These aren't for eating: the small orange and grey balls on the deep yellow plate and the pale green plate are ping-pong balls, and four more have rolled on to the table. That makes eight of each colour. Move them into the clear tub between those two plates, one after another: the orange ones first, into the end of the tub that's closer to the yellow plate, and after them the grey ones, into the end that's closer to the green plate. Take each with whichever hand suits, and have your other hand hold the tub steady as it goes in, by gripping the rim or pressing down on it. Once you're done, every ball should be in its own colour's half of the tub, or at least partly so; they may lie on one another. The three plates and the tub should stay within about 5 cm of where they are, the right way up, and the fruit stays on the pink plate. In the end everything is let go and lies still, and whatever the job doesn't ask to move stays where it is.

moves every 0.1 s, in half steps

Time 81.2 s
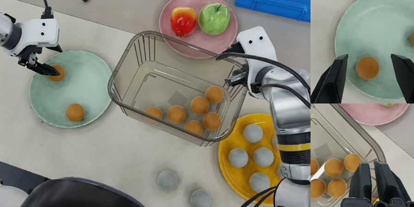C569 R540645323476580554592501539006e552614258 L448654334550586504502503400051e424611286

L465516501503494501500
L470518497501494502500
L472514499501494502500
L473512501501492502500
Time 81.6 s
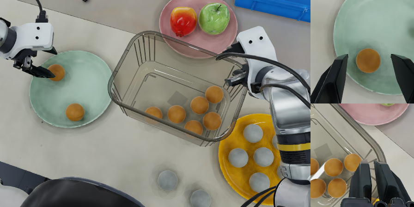C569 R540645323476580554592501539006e552614258 L445657334550586505503504400051e424612285

L473512501501492502500
L474514498499494504500
L477510499499494503500
L480508498
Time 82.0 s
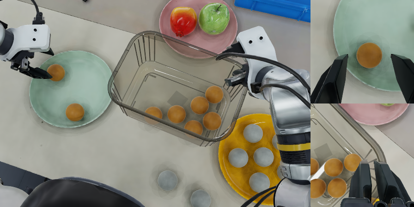C569 R540645323476580554592501539006e552614258 L443658334549587506504505400051e424612285

L485506499
L487504498
L486504496e495490497
L487502498e495490497
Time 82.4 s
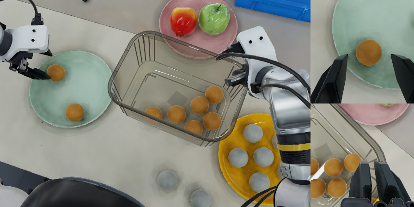C569 R540645323476580554592501539006e552614258 L442658334549587505504504400051e424612285

L494500500
L496502499
hold
L496500501
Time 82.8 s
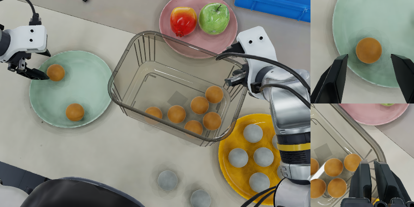C569 R540645323476580554592501539006e552614258 L441659333549587506506504400051e423612285

hold
hold
hold
hold
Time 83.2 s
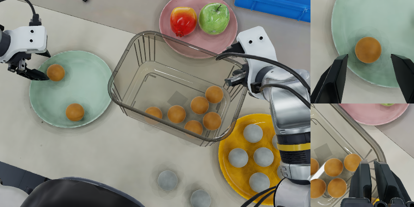C569 R540645323476580554592501539006e552614258 L441659333549587506506503400051e423612285

hold
L506514500503502501500
L511528501
L513536500
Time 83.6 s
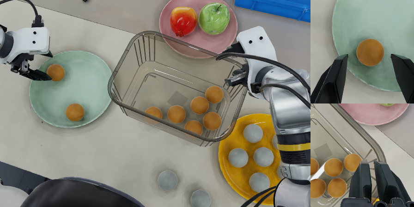C569 R540645323476580554592501539006e552614258 L443661334549587507505505400051e424613286

L512536498
L501530497499502504500
L501526496
L501524496
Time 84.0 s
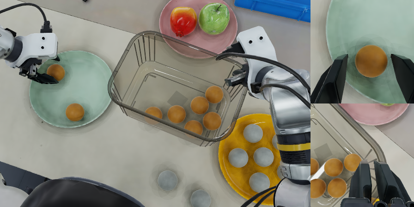C569 R540645323476580554592501539006e552614258 L444665334549587507504505400051e426615287

L501524497
L501524497
L499522496
L497514497
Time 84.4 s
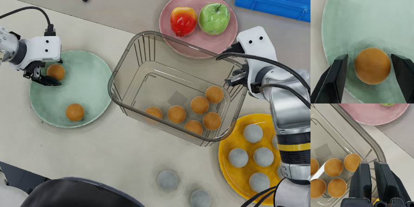C569 R540645323476580554592501539006e552614258 L445668334549587507504506400051e427617287

L498510494
L496508495
L496508495
L496506495
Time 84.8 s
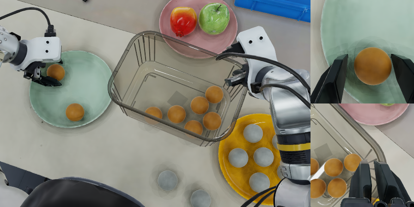C569 R540645323476580554592501539006e552614258 L445669334549587507504506400051e427617287

L499506496
L499504496
L497504497
hold
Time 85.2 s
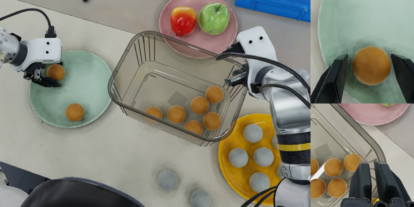C569 R540645323476580554592501539006e552614258 L445669334548588506504505400051e427617287

hold
hold
hold
L498500501500500500473
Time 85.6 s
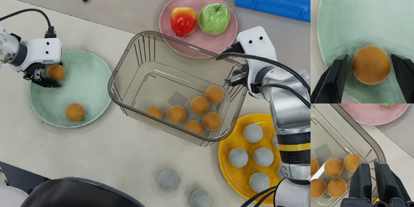C569 R540645323476580554592501539006e552614258 L445669334548588506504505400046e427617287

L500500500500502500473
L500500500500502500484
L503500501500500500491
L503500501500500500491
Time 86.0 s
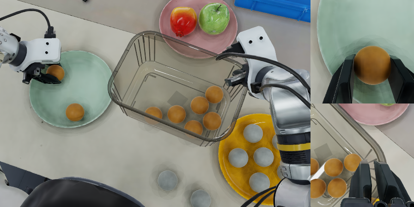C569 R540645323476580554592501539006e552614258 L445669334548588506504505400033e427617287

L503500501500500500491
L521476499501508502490
L542452499499516504490
L566424497500524506490
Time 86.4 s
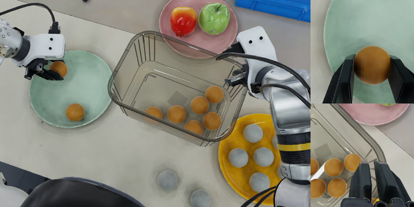C569 R540645323476580554592501539006e552614258 L449664334547588504498506400033e427613287

L579414497501526508490
L581410490504526511490
L583412485504526513490
L583414478507524515490
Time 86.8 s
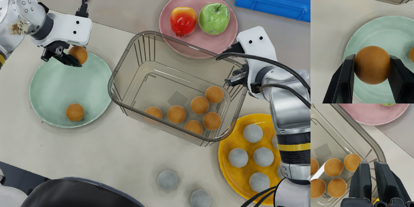C569 R540645323476580554592501539006e552614258 L464647333541591499481508402033e429605290

L585416476507524515490
L579438472506522513490
L572456470506518513490
L566464472506516513490
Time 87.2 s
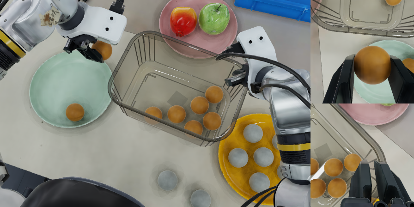C569 R540645323476580554592501539006e552614258 L478636328534594498467510406033e435599293

L570484470505518515490
L568506469506518517490e551478515
L566520470504518518490e554482511
L554538473503516516490
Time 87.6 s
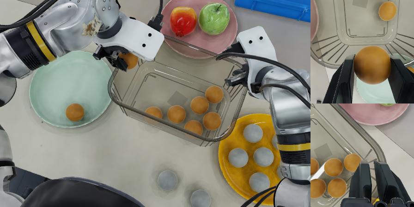C569 R540645323476580554592501539006e552614258 L490638323523597497455508411033e444597295

L542562475499516517490
L534566482501514516490
L527570487503512516490
L520572491504508513490
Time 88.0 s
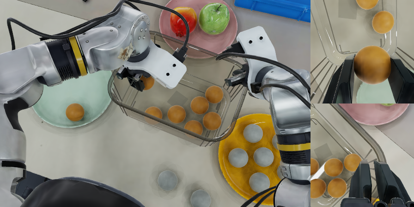C569 R540645323476580554592501539006e552614258 L496650318512599494446501416033e452601297

L516574492504508511490
L512546498503504508490
L508530504
L503524508
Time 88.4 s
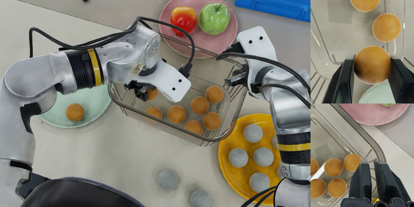C569 R540645323476580554592501539006e552614258 L497660317506600493444498417033e456606297

L505536503
L506540504504502499490
L506544504
L504544507504502499490
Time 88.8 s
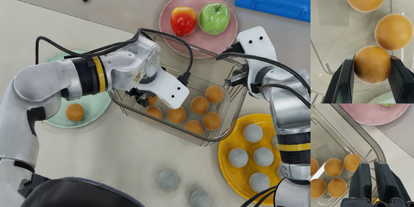C569 R540645323476580554592501539006e552614258 L497668316506600494444498417033e457610296

L515528501500502494490
L525508498497500491490
L535498492493498485490
L544494487490496482490
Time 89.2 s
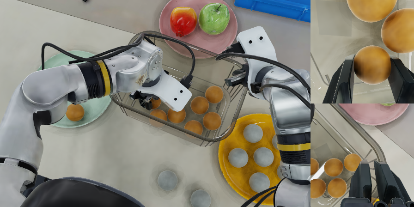C569 R540645323476580554592501539006e552614258 L500671316510599491444498417033e458612296

L542494488490496482490
L539494491492496482490
L541494491492496482490
L544494487491496480490
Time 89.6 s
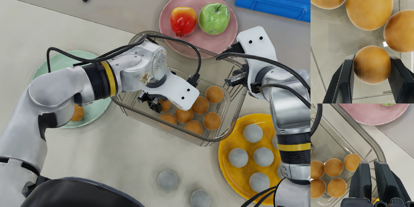C569 R540645323476580554592501539006e552614258 L506670314519597487446499416033e460614295

L534494493493496485490
L531494492493498485490
L530494494494498487490
L527494493494498489490
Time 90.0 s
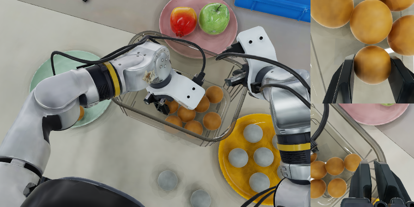C569 R540645323476580554592501539006e552614258 L510670313525595483448499415033e462615294

L523494494497498491490
L522494495496498489490
L525494494494498489490
L527494493494500489490
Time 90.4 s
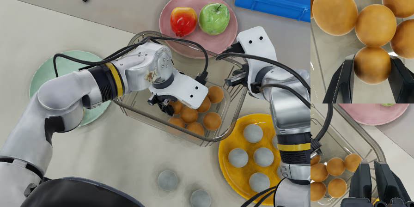C569 R540645323476580554592501539006e552614258 L513670313529594482449499414033e463616294

L525494494494500489490
L518494496497500492490
L511494496498500494490
L509496497
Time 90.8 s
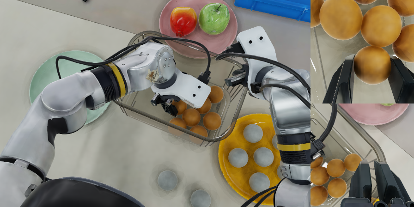C569 R540645323476580554592501539006e552614258 L514670312531593481449499414033e465616293

L509496495
L508496497
L508496497
L506496498
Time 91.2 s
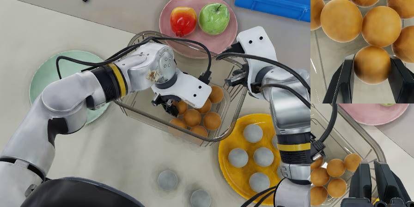C569 R540645323476580554592501539006e552614258 L515670312532593480449499414033e465616293

L504498499
hold
hold
hold
L502500499500500500520
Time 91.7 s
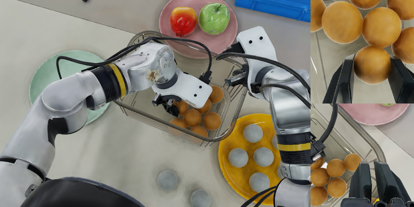C569 R540645323476580554592501539006e552614258 L515670312533592480449500414036e465616293

L500500500500500500520
L500500500500500500513
L499500496
L499500496
